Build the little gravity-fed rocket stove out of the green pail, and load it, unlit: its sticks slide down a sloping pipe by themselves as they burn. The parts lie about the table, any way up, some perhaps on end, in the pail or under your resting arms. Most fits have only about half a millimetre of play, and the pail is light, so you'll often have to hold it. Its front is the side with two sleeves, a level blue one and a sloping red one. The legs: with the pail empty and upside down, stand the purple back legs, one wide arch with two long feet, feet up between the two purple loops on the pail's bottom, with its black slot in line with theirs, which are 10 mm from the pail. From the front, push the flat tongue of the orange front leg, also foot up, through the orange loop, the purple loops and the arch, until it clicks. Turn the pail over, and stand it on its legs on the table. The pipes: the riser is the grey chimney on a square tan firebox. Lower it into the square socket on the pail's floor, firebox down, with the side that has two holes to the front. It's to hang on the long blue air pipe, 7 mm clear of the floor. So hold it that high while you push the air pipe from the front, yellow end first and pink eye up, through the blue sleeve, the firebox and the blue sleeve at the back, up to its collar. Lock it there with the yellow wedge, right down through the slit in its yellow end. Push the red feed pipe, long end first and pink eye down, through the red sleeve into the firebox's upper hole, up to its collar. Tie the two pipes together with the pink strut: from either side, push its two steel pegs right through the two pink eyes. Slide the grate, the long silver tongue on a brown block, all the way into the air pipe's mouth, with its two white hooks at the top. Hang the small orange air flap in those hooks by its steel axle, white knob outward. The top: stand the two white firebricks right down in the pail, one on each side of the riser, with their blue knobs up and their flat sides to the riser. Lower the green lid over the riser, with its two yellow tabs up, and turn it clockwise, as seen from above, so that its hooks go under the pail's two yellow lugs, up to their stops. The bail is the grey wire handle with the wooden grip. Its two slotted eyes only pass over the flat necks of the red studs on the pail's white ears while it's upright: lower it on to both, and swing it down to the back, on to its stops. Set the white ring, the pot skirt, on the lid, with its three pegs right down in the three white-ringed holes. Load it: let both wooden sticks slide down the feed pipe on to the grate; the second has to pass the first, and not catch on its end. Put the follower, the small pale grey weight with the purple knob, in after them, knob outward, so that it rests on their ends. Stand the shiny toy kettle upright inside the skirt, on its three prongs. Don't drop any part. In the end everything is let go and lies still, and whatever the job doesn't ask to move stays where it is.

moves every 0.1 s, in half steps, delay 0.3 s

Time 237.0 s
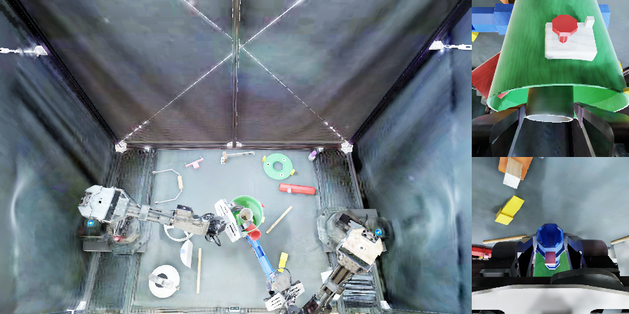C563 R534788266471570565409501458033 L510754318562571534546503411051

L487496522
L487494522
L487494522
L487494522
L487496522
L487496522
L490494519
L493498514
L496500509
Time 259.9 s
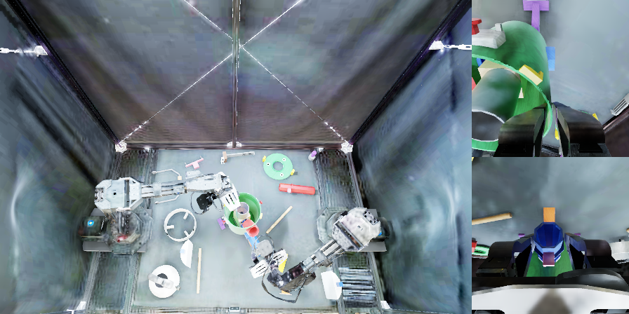C563 R520788294467571562411500454038 L498757338522597512547500412002

R495500522
R496498516
R499500513
R500498508
R499498506
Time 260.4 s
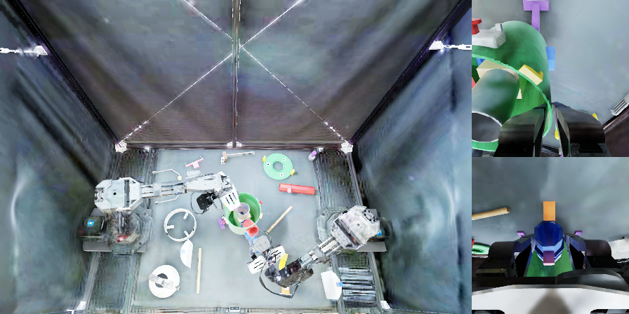C563 R518788297467571562411500454038 L498757338522597512547500412002

R500498508
R500498508
R500498508
R500498508
R500498508
R501500506
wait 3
R494500510
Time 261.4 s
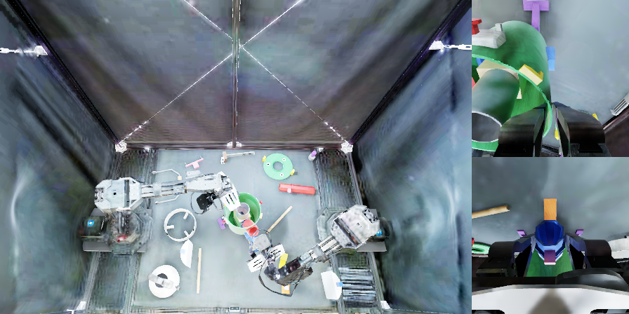C563 R518788298467571563411500454038 L498757338522597512547500412002

R490500519
R487500522
R492500516
R493500512
R495500512
R491500515
R492500516
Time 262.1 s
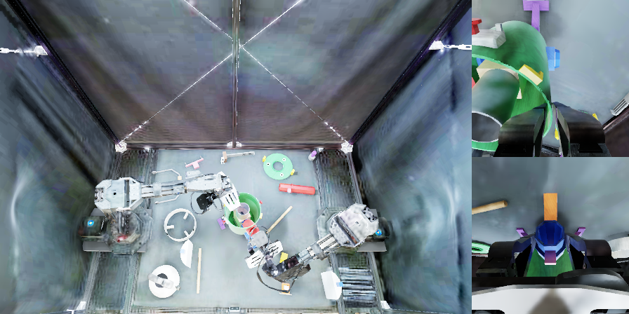C563 R517788301468571563411500454038 L498757338522597512547500412002

R492500516
R494498510
R494498510
R496498509
R496498509
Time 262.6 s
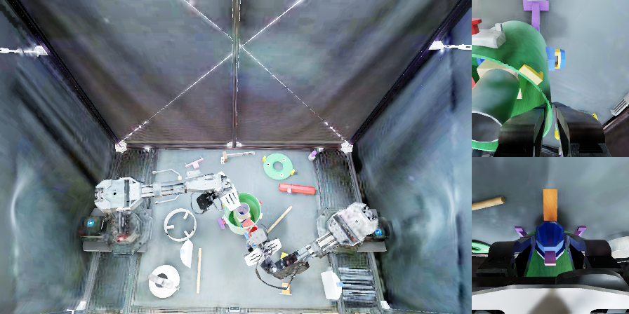C563 R515788303467571562411500454038 L498757338522597512547500412002

R496498509
R496498509
R496498509
R496498509
R496498509
R496498507
R497498505
R497498505
R497498505
R497498505
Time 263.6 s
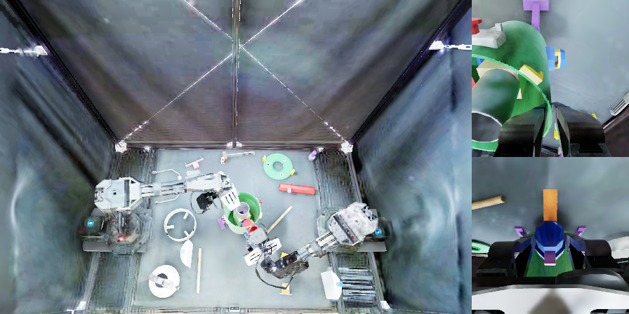C563 R515788304468571562411500454038 L497757339522597512548501412002

R497498505
R497498505
R497498505
R497498505
R499498502
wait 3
R498498500500498500519 L501500498500502500519
R498498500500498500519 L501500498500502500519
R500500498500500500512 L501500498500500500513
R504504491
R503504489
R503504489
R503504489
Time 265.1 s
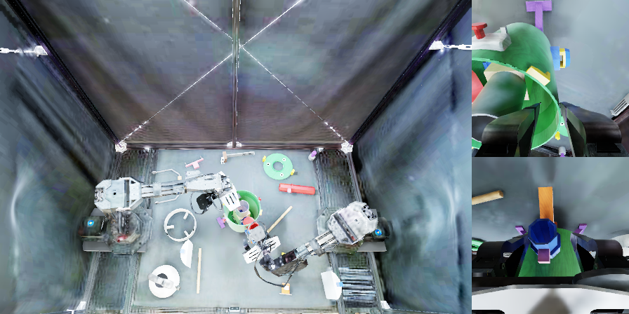C563 R514788305467571563411500454056 L498757338522597512547500412020

R509490477 L496480501
R516476465 L491462496
R529452443494500499500 L487422491492496500500
R540434420490502500500 L484388492484492500500
R564448416471520499500 L490396494462480503500
R581468420454534497500 L499422504442470506500
R587512427444548497491 L506450517431464513526
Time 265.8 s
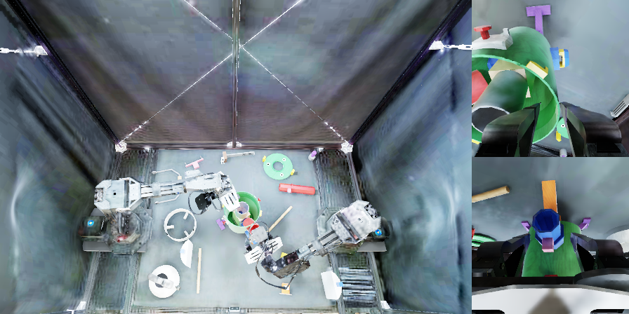C563 R518780302470571564410500457056 L496749335519598507547497412020

R587546427441554496491 L511458520428462516526
R587576425445554493494 L511454512426464518515
R585588426449556492500 L511452510426466518500
R571572435459546492500 L511452510426466518500
R557556447469534491500 L509450512428466516500
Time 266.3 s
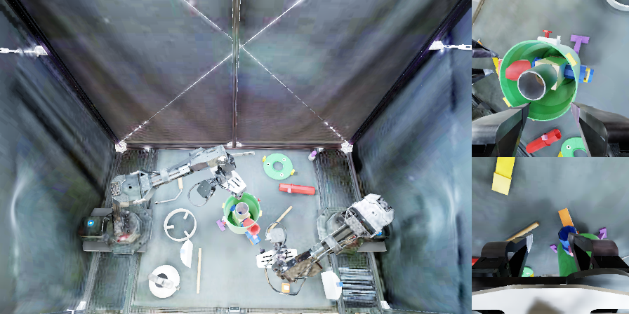C563 R534782290489590542401491494048 L498735332513592464569465437046

R548540453475528492500 L509450512426468516500
R543532456480526493500 L511448512426468516500
R538524462482520494500 L511450512426470516500
R531518468486516495500 L511450512425470514500
R525512475490508494500 L512456514423470515500
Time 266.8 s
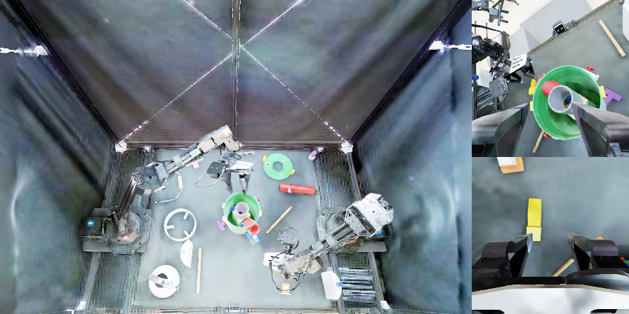C563 R544793281501598522403495525048 L501726330515562423587454481046

R518508479495502495500 L512456516423470515500
R517508484 L508450517425472512500
R515508484 L506446515424472508500
R515508484 L506450515425472506500
R515508484 L506454517427474504500
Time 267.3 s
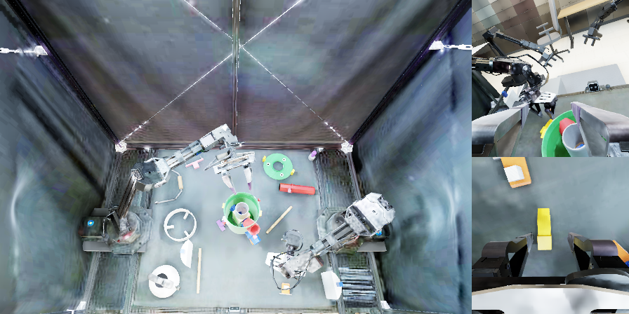C563 R546794279503599517405498532048 L505720329526519405592467519046

R515508484 L502464518443478502500
R515508484 L499470515456484498500
R513506486 L497474511468488496500
R510506489 L496476509472490497500
R507504494 L496478509478490495500
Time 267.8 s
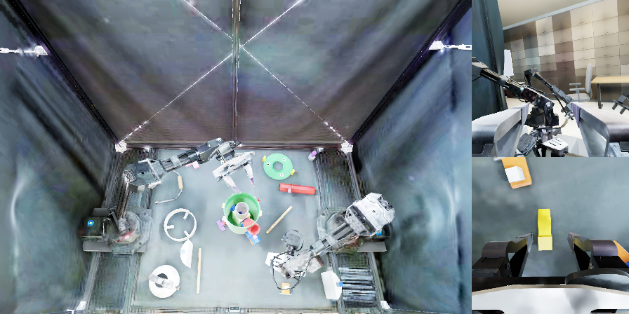C563 R546794279504599516405498532048 L508714330543472414588493547046

R505504497 L494478510484492496500
R505504497 L493480512492494494500
R505504497 L491480513499496494500
R505504497 L491484513501496496500
R505504497 L490484511501496496500
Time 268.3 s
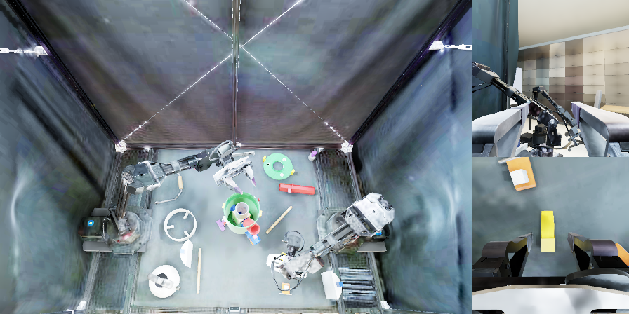C563 R547795278504599515405499532048 L510713330547459422586501551046

R503504497 L490484511501496496500
L488484511501496496500
L488484511501496496500
L490482511503496495500
L490482511502496493500
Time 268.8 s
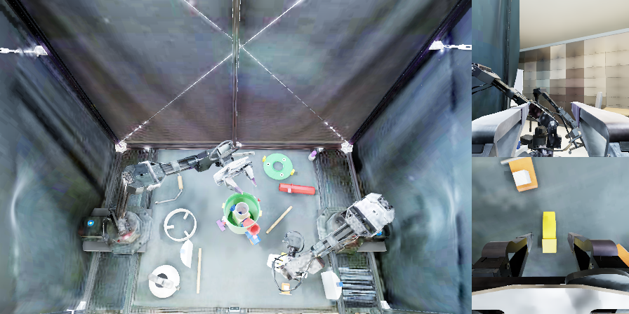C563 R547795277504599515405499531048 L510713330547458422586502551046

L488480511502496493500
L488480511502496493500
L488480511502498493500
L490482511501498496500
R500516502 L490482511501496496500
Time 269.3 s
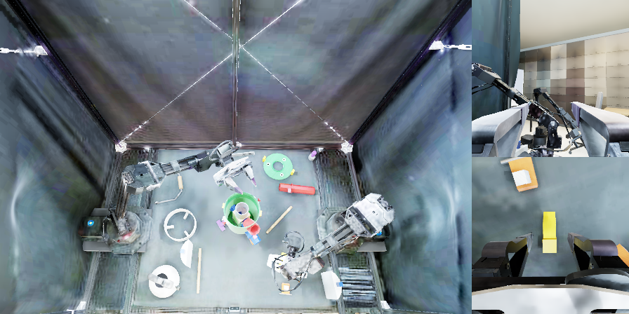C563 R548795277505599515405500531048 L509713330547458422586502551046

R503532505 L491482513503496495500
R503538505 L491482513501496496500
R503526505 L490482511501498496500
R501522506 L490482511503498495500
R502522508 L488482511502498493500
R500520508 L488482511502496493500
R502518508 L490482511503496495500
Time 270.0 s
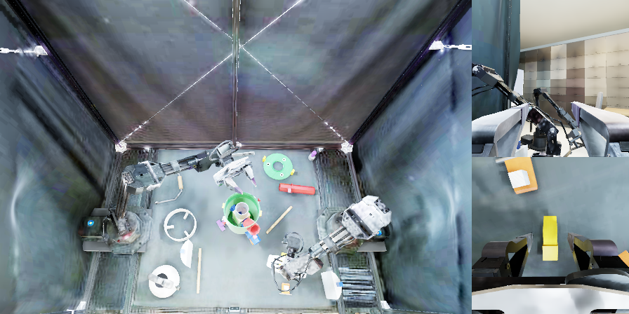C563 R548801277504599515405500531048 L510713330547458422586502551046

R501516506 L491484513503496495500
R502518508 L491482513501496496500
R500518508 L490482511501498496500
R502512508 L490482511503498495500
R502506508 L488482511502498493500
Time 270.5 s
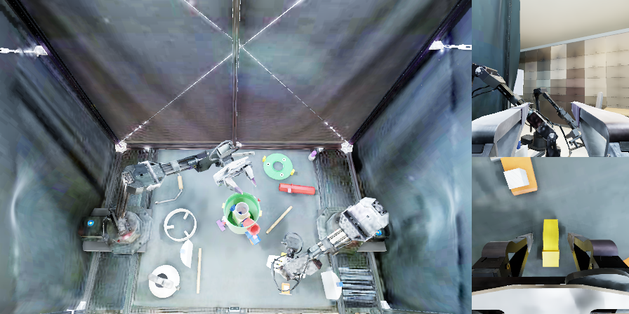C563 R548804278504599515405499531048 L510713330547458422586502551046

R499502506 L488482511502496493500
R499502506 L490482511503496495500
R499500506 L491484513
R499500506 L491482513501496496500
R499500506 L490482511501498496500
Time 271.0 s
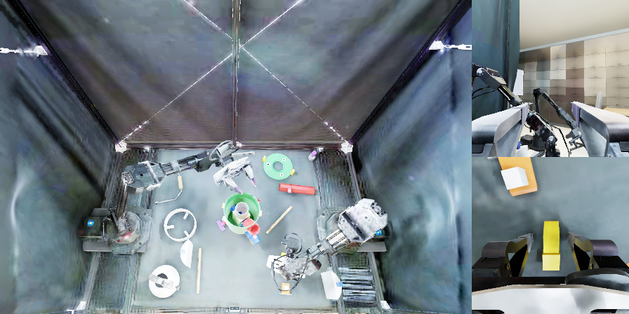C563 R548806278504599515405500530048 L509713330547458422586502551046

R499500506 L490482511
R499500506 L488482511503498495500
R499500506 L488482511503498495500
R499500506 L488482511502496493500
R499500506 L490482511503496495500
R499500504 L491482513501496496500
L490482511501498496500
L490482511501498496500
R502500501500500500460 L488480511502498493500
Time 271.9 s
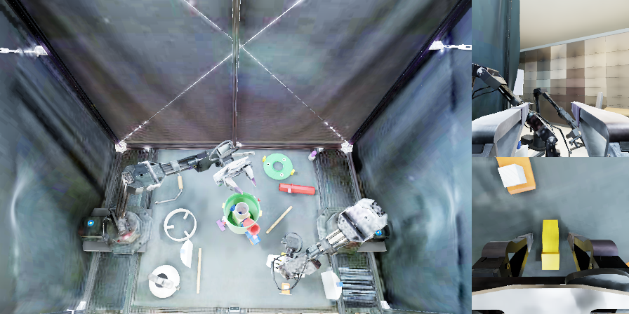C563 R548806278505599515405500531048 L510713330547458422586502551046

R500500500500500500460 L488480511502496493500
R500500500500500500465 L490482511501496496500
R500498500500500500479 L491482513501496496500
R500498500500500500479 L490484511
R500498500500500500479 L490482511
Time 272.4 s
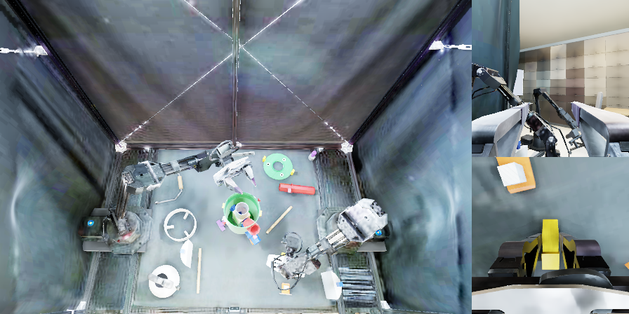C563 R548807279505599515405500531022 L510713330547458422586502551046

L490482511
L488482511503498495500
L488482511503498495500
L488482511
L490482511501498496500
L490482511501498496500
L490484511501496496500
L492486510
L493486512
L493490512
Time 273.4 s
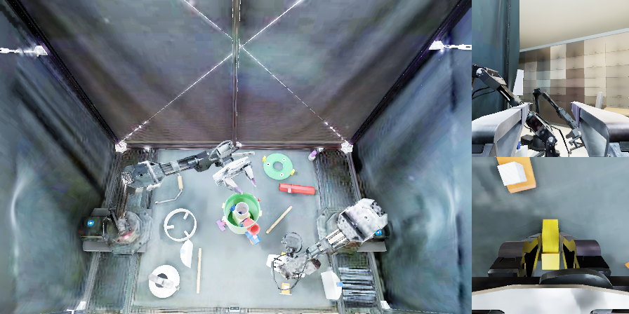C563 R549806279505599516405500531022 L509713330547458422586501551046

L493490512
L493490512
L493490512
L493490512
L495492512
L498496509
L499496504
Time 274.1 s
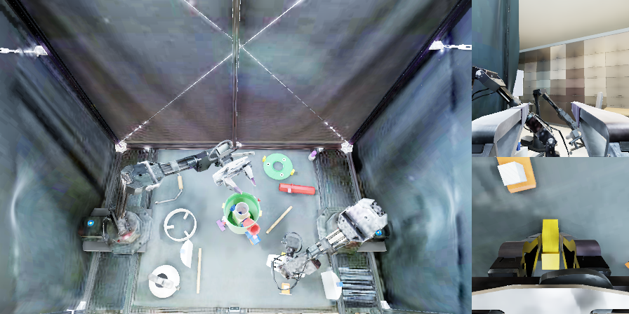C563 R549806279505599516405500531022 L509712330547458422586501552046

hold
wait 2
R500478500
R496452501
R486414510503488505490
R476390520504478509490
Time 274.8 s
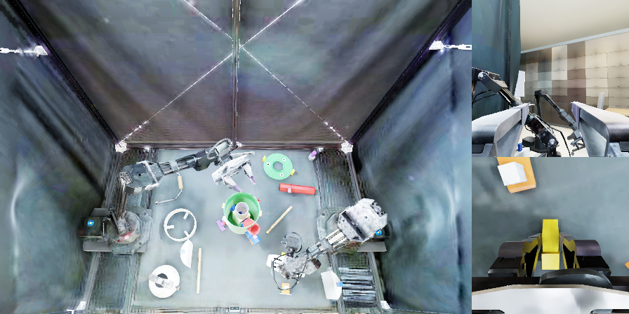C563 R549806279505599516405500531022 L509711331548458423585501552046

R464378531509470512490
R458378539512466516490
R455380544516466517490
R453380544518466516490
R450380547522466515490
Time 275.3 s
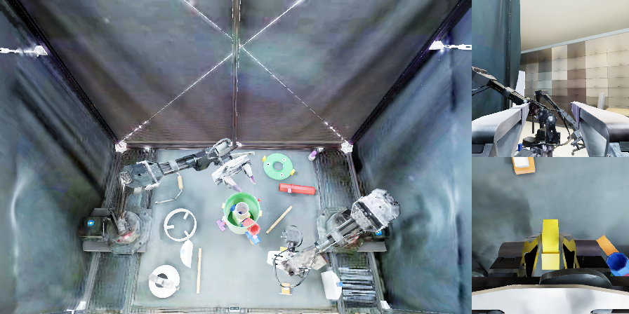C563 R544783283496598520401493515022 L508711331548458423585500552046

R448380548525468517490
R446382550527470516490
R445382551529470516490
R442384556531472515490
R442384556533474517490
